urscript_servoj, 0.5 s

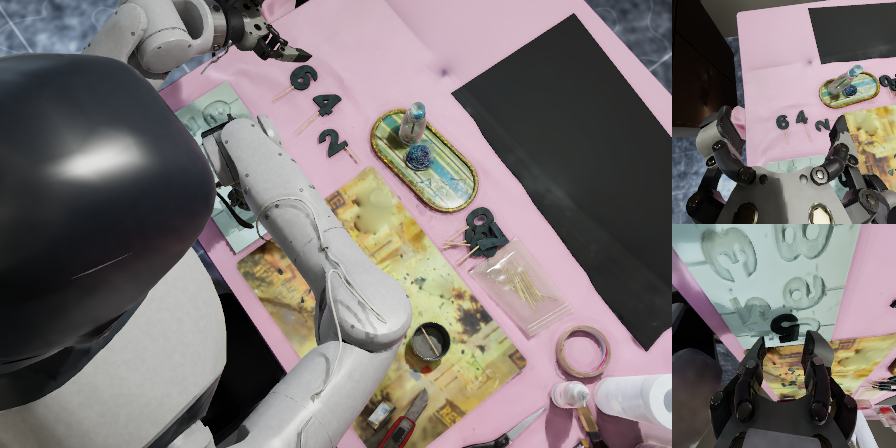R joints -17 -100 -13 -72 -21 9 77, 268 135 48, 0 0 -100, 99 -16 0, 51. L joints 89 -80 -102 -124 69 -12 -63, 462 294 221, 81 -14 -57, -16 -99 1, 121. Camera 170 -217 1206, 15 20 -97, 80 -60 0
servoj([-0.2965, -1.7536, -0.2323, -1.2605, -0.3599, 0.1643, 1.3454]) # right
rq_move(148) # right
servoj([1.5485, -1.3984, -1.7816, -2.1569, 1.2005, -0.2174, -1.0932]) # left
rq_move(0) # left

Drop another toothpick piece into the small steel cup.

servoj([-0.2065, -1.7554, -0.2686, -1.3011, -0.2600, 0.2006, 1.3281]) # right
